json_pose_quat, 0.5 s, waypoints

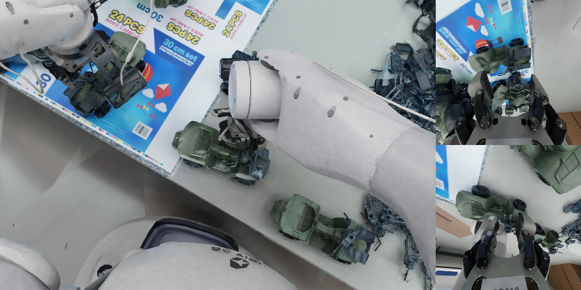R 349 33 103, 0 0 -100, 37 -93 0, 36. L 358 338 139, 0 0 -100, -89 46 0, 80. Camera 136 71 857, 23 0 -97, 33 -94 8
{"right": {"position": [0.349, 0.033, 0.103], "rotation": [0.002, -0.982, -0.190, 0.001], "gripper": 0.036}, "left": {"position": [0.358, 0.338, 0.139], "rotation": [0.000, 0.522, -0.853, -0.003], "gripper": 0.080}}

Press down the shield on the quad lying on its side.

{"right": {"position": [0.349, 0.033, 0.128], "rotation": [0.004, -0.981, -0.192, 0.001], "gripper": 0.051}, "left": {"position": [0.359, 0.338, 0.139], "gripper": 0.078}}
